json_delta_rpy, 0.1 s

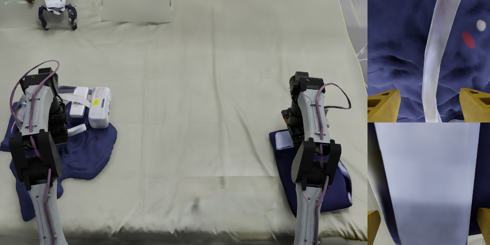R 477 -369 69, -7 -14 -99, -98 -15 10, 93. L 454 410 79, -4 1 -100, 97 26 -4, 56. Camera -180 6 1119, 55 0 -83, 3 -100 2

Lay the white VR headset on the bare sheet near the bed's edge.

{"right": {"grip": 1.00}, "left": {"position": {"x": 0.3, "y": 0.0, "z": 0.2}, "rotation": {"roll": 0.1, "pitch": -0.1, "yaw": 0.0}, "grip": 0.60}}
